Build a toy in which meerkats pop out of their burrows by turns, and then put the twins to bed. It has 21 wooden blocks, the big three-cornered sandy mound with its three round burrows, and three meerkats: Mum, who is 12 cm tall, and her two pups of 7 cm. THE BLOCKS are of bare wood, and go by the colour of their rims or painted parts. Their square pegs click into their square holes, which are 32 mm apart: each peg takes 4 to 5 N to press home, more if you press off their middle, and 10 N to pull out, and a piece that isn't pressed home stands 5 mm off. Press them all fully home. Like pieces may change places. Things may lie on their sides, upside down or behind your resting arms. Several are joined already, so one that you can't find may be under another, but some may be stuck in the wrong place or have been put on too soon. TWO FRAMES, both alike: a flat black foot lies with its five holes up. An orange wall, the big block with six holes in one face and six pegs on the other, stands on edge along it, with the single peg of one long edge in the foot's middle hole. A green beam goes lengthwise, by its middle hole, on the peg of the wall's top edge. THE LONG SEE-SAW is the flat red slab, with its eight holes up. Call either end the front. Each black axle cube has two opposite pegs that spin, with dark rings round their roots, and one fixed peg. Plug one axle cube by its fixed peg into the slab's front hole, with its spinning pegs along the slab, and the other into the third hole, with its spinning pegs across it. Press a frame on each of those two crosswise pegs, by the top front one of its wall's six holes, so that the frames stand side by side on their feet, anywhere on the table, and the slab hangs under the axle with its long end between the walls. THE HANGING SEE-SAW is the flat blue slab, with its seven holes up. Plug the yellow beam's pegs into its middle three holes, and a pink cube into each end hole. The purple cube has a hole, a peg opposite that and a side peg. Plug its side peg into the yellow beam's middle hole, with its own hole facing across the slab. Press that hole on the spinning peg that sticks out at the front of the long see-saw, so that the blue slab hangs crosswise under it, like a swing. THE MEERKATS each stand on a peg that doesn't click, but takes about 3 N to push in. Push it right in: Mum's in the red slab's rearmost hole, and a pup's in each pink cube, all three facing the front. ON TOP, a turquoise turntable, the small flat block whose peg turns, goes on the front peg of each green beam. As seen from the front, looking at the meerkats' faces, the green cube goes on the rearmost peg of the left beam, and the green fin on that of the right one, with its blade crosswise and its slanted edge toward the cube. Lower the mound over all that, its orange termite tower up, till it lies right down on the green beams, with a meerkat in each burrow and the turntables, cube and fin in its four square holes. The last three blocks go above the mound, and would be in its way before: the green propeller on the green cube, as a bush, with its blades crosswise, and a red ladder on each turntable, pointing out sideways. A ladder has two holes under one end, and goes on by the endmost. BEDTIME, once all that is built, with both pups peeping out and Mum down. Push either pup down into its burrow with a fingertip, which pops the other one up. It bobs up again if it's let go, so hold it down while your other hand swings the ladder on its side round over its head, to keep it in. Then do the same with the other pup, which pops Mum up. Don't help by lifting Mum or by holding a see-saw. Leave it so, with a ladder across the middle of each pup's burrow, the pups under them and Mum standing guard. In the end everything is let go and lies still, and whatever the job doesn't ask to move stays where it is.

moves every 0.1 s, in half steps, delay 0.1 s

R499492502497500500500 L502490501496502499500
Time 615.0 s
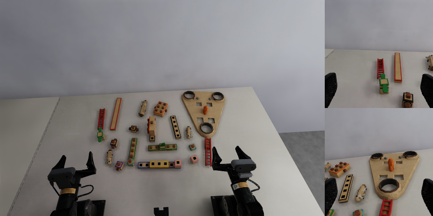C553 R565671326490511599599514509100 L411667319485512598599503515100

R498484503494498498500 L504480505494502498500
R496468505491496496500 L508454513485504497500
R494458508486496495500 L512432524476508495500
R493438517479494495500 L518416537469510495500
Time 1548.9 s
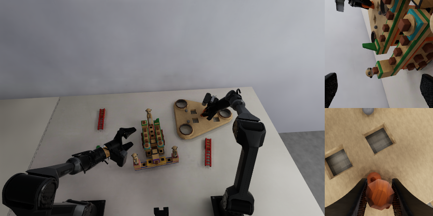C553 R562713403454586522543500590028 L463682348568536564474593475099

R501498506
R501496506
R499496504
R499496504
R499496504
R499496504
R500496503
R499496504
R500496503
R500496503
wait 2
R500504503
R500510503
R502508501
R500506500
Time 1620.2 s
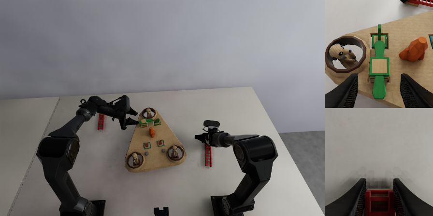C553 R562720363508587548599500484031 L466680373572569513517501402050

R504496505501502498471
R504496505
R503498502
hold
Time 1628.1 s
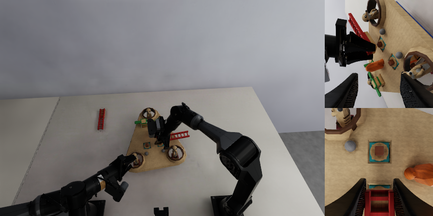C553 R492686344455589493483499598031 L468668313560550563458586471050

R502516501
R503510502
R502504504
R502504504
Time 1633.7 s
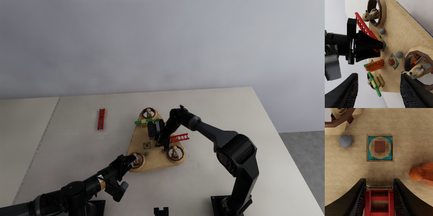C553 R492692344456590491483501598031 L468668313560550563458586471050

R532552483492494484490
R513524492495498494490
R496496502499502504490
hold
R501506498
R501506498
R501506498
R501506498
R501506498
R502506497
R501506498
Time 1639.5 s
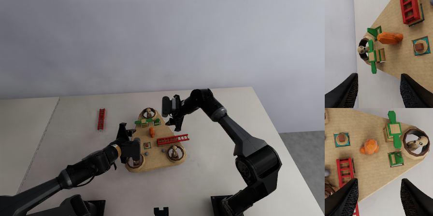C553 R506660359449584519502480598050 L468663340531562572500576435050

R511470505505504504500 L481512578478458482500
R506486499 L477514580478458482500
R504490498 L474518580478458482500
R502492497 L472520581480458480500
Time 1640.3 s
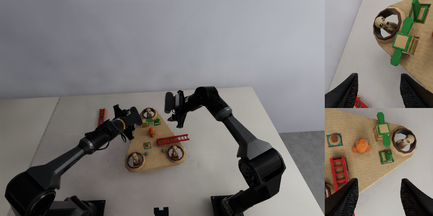C553 R508656361449583523506476597050 L460668365513571569542559431050

R501492496 L475518549488474486500
R501492496 L469522549488472486500
R501492496 L465526556487468483500
R501492496 L471524548488472486500
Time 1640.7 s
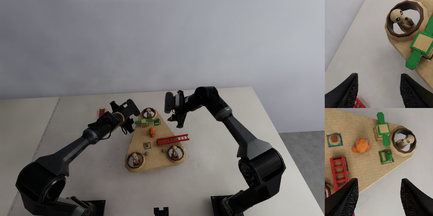C553 R508656361449583523506476597050 L455671374507574567557552436050

R500492497 L465526549489472485500
R498492499 L460530552489470485500
R498494499 L463526548491474486500
R498496499 L459530547489472485500
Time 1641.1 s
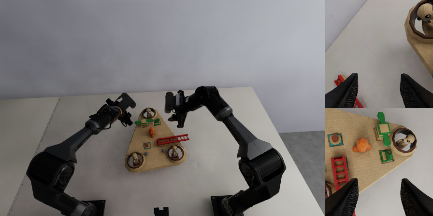C553 R509656361449583523506476597050 L448675382503577564570544444050

R498496499 L454532551488470482500
L460528545490472483500
R498496499 L456532545490472483500
R497496498 L450534545490470483500
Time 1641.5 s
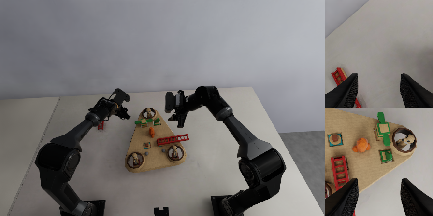C553 R509656361449583523506476597050 L441679390499580560582535454050

R497496498 L454532541492472484500
L449536540492472484500
L446538540493472483500
L449536537493474483500
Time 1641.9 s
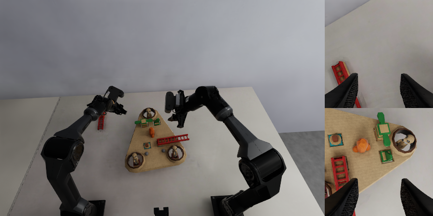C553 R509656361449583523506476597050 L433684397497582557589528465050

L445538535493472483500
L443540535494470481500
L445538532493472483500
L442540530494472481500
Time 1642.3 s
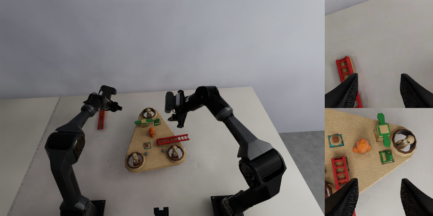C553 R508655361448582523506477597050 L422691404495584554597518481050

L439542530494472481500
L441540527496472482500
L444540524496474482500
L449538520494478484500
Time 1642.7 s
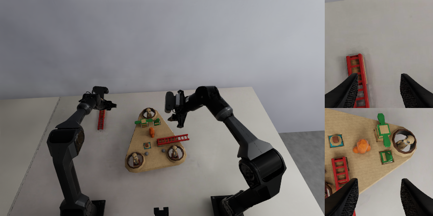C553 R508655361448582523506477597050 L411698408494586551600509497050

L457534518496480485500
L465528514497484488500
L479520509497488490500
L489518509497492493500
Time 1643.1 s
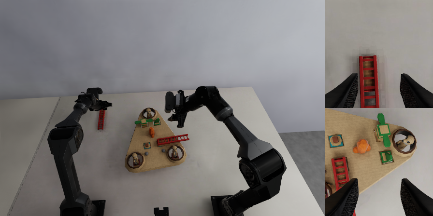C553 R508655361448582523506477597050 L404703411494587549600502508050

L493520510499496494500
L497520510
L496518512500498497500
L498516513
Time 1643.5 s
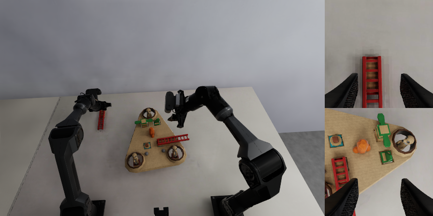C553 R508655361448582523506477597050 L402706412494588548599501511050

L497514515502498497500
L495514514
L496508512
L500502510
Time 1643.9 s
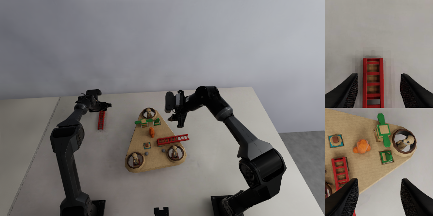C553 R508655361448582523506477597050 L401709413494588548599500511050

L503498510
L503498510
L503498510
L504498508
L504500508
L504498508
L504498508
L503500507
L503500507
L504498508
L503498507
L503500507
L501498508501498498500
L497496510
L492494511503496500500
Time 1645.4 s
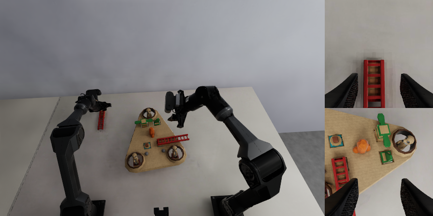C553 R508655361448582523506477597050 L401709414494587548599500512050

L487496508504496501500
L489500505
L495500504
L497510508
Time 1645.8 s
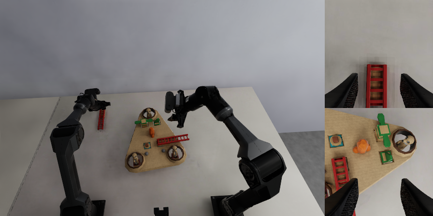C553 R508655361448582523506477597050 L399708415494586550599499514050

L499518512
L499530519
L497536525
L498524520
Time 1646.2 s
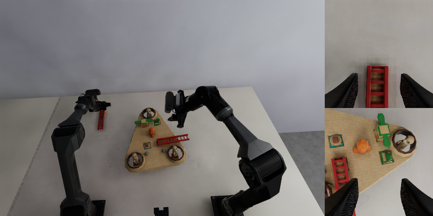C553 R508655361448582523506477597050 L399711416493587549599499515050

L498520520
L496518522
L498518523
L498514516
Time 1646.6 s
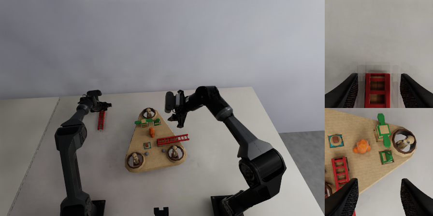C553 R508655361448582523506477597050 L399715418493587549599499515050

L499512514
L498510516
L498512516
L499510512
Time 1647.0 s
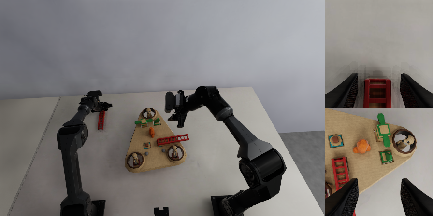C553 R508655361448582523506477597050 L398718420493587549599499515050

L499510512
L499508514
L499506512
L500502507
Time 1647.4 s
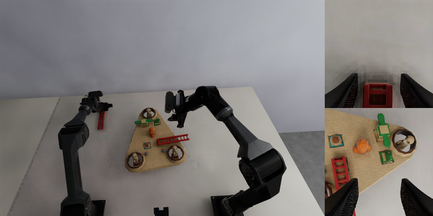C553 R508655361448582523506477597050 L398720421493587549599499515050

L501500506
L501498506
L500498507
L501500506
L499500504
L499500504
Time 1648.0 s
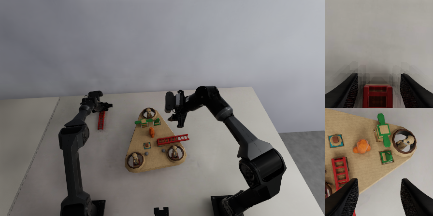C553 R508655361448582523506477597050 L398720421493587550599499515050

L499500504
L499500504
L499500504
L499500504
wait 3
L500500503500500500460
L500500503500500500460
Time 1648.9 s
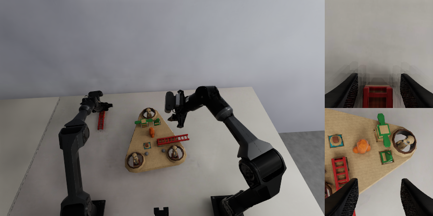C553 R508655361448582523506477597050 L398720422493586550599499515042

L500500500500500500466
L501500498500500500471
L501500498499500502471
L501500498499500502471
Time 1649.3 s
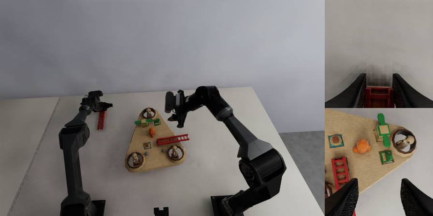C553 R508655361448582523506477597050 L398720422493586550599499515031

hold
hold
hold
hold
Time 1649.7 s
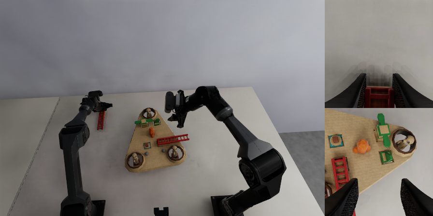C553 R508655361448582523506477597050 L398720422493586550599500515031

R500510476497498498500 L501490498
R502520450495494496500 L501478498
R505532427492492494500 L502458497
R506540420490490493500 L505438496500502500490
R507540421490490493500 L507420497503504500490
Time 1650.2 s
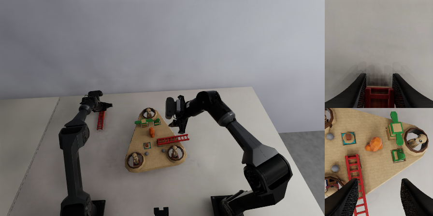C553 R509657354449584520503479598050 L398720421493587549599500515031

R510540421490490493500 L517408493503508500490
R512540422490488493500 L527404487503514500490
R514542422490488493500 L536404484501516498490
R511532444494492495500 L531428488501512498490
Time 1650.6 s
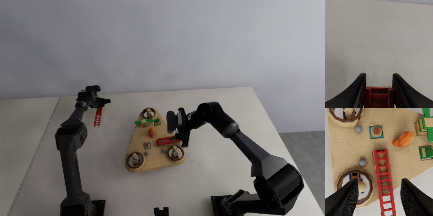C553 R511663339451587511496485599050 L399706420494587549599501511031

R514532443494492495500 L536432484500514497490
R516536437492492494500 L539428476500516497490
R518542427490490493500 L544416473501518498490
R512534445494492495500 L537432480501514498490
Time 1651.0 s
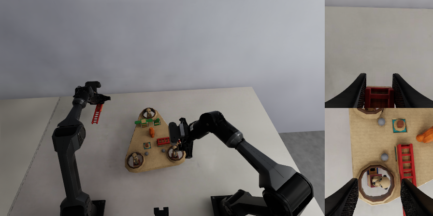C553 R514668328453588505490490599050 L403696418498587549600500504031

R514534446494492495500 L538436475500516500490
R514540439494492495500 L541438468498518499490
R517546428494490495500 L544426463500520497490
R510536448495494496500 L538440471500516497490
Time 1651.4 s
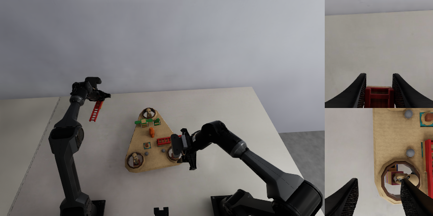C553 R517673318456590499485494599050 L408685414501587550600501496031

R488532459500496507500 L542446466500518497490
R468534462504496515500 L549446459498522499490
R457540457505496521500 L558438450498526499490
R467530471504498515500 L545452461500520497490
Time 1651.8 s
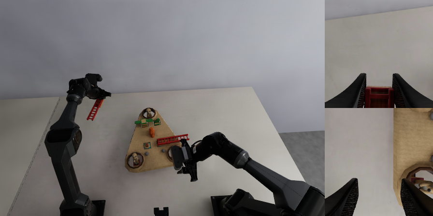C553 R515679309453588496481494598050 L413676409506587549599501487031

R458516490509504519500 L550460457500522497490
R445506505511508523500 L556466449500526497490
R434504509513510527500 L566462442498532499490
R453504511509508519500 L553468457500526497490
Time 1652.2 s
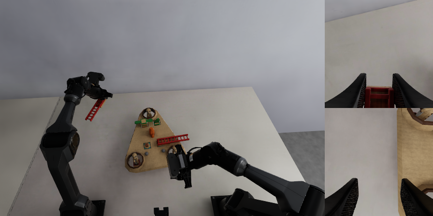C553 R507681307443582500482487598050 L420669403512587548597501475031

R456506513509512519500 L555476454500526497490
R454510516510514520500 L561486446498528499490
R450510518512516521500 L569488439498532499490
R455508525513520519500 L576488436501536498490
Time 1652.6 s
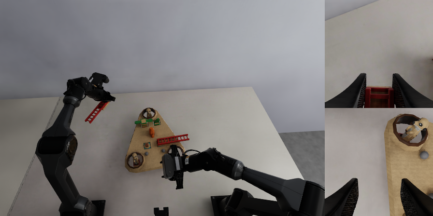C553 R499681308433574509490480597050 L428666396519587545592500462031

R461508526513524519500 L577488434501536498490
R467510528514524518500 L574492438501536498490
R478512531516528516500 L576492439502534497490
R487512532517528514500 L574494438502536497490
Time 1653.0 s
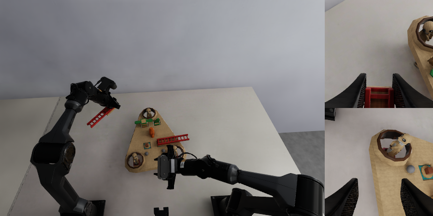C553 R493681310427565520501472596050 L438665387526588541584500446031

R494512533516528512500 L572494438502534497490
R503512534516530509500 L573494439502534497490
R513512537517532507500 L574496438502534497490
R520514537519532504500 L570500440502534497490
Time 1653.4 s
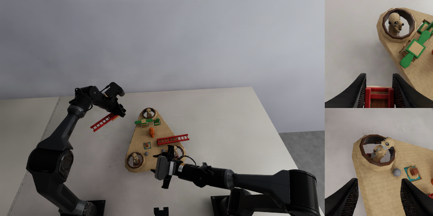C553 R490681315426555538519464591050 L450665376534588534571500430031

R529514535520530500500 L570506440502534497490
R533512533521528498500 L572510441502534497490
R534512532521526498500 L571514443502534497490
R533510529520522497500 L569518441502534497490
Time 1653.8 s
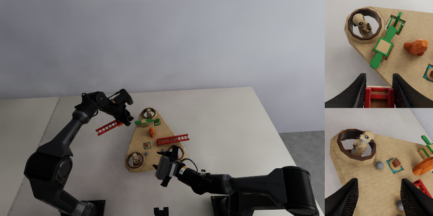C553 R494682319432549554534455583050 L461667367540588527557500418031

R530508524517520497500 L568524440502532497490
R530508519515518496500 L568526440501532496490
R522508514510512497500 L546516459502522494490
R515508511505508496500 L544520460502522494490
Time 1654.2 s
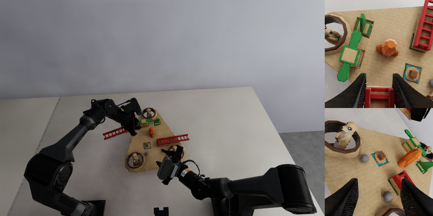C553 R497682323437544564541449575050 L471672358544588519541499409031

R508510506504504495500 L548526453502524497490
R505510504 L555532448502526497490
R505508504 L541520460502518497490
R505508504 L531518468502514497490
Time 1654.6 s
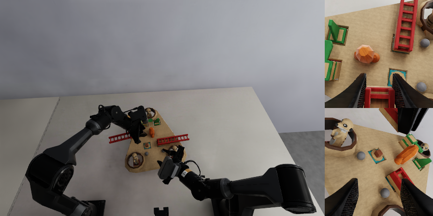C553 R498682323439544566543448574050 L477677352546588514530499405031

R505506504 L527518470501512496490
R505506504 L527520470501512496490
R504506505 L524518470501512496490
R504506505 L519512477501510496490
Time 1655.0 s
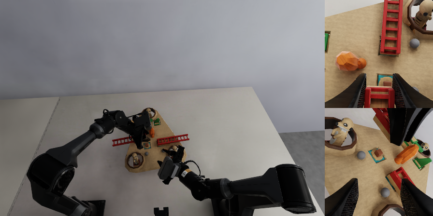C553 R498682323439544566543448574050 L481681347548587510522499403031

R504506505 L513512485500506497490
R503506502 L510512490
R503506502 L507516493
R504506505 L507520493
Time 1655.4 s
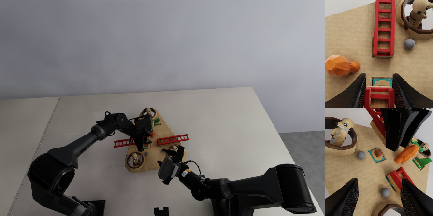C553 R498682323439544566543448574050 L483683345548587510519500402031

R504506505 L507522493
R504506505 L507522493
R503506502 L506518492
R504506505 L505512494
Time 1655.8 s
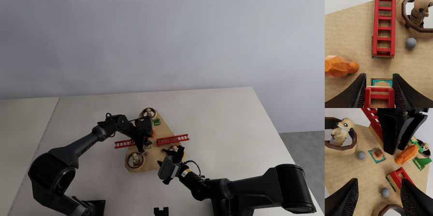C553 R498682323439544566543448574050 L483685345548587510519501402031

R504506505 L505508494
R504506505 L505508494
R503506502 L505508494
R503506502 L505508494
R504506505 L505508494
R504506505 L505508494
R504506505 L505506494
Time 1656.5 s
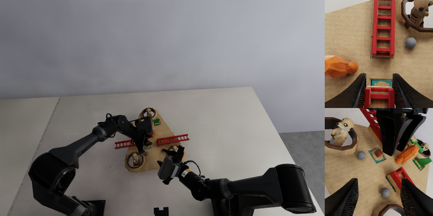C553 R498682323439544566543448574050 L483686345549587510519500402031

R504506505 L502504497
R504506505
R503506502
R503506502
R502506504 L501504498
R504506505 L503508500
R504506505 L504512498501498498490
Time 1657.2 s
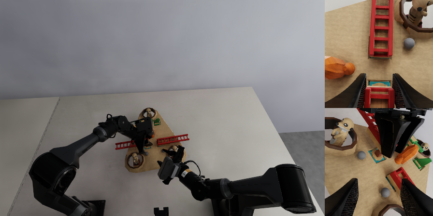C553 R498682323439544566543448574050 L484687344549587509519499402031

R504506505 L504512498
R504506505 L503508500
R504506505
R503506502
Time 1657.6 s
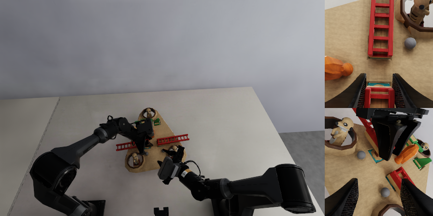C553 R498682323439544566543448574050 L484688344550586510520500402031

R503504502
R503504502
R503504502
R503504502
R503504502
R503504502
R503506502
R503504502
R502504501
R502504501
